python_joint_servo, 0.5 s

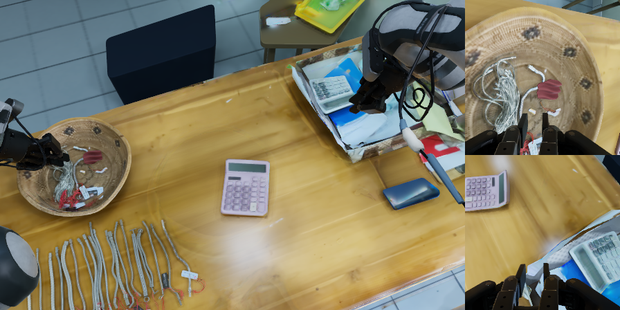R joints -15 8 -4 -127 35 133 -107, 550 -411 201, 20 37 -91, 88 -47 0, 26. L joints 15 57 -8 -69 -31 114 28, 732 299 71, -1 -58 -82, -4 -81 58, 22. Camera 62 85 1039, 47 -18 -86, -35 -94 0
right.servo_j([-0.259, 0.142, -0.075, -2.211, 0.615, 2.320, -1.859])
right.gripper.move(0.026)
left.servo_j([0.265, 0.992, -0.137, -1.207, -0.539, 1.992, 0.496])
left.gripper.move(0.022)

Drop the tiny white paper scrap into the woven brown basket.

right.servo_j([-0.259, 0.138, -0.075, -2.215, 0.617, 2.322, -1.859])
left.servo_j([0.188, 0.568, -0.048, -1.625, -0.376, 2.080, 0.389])
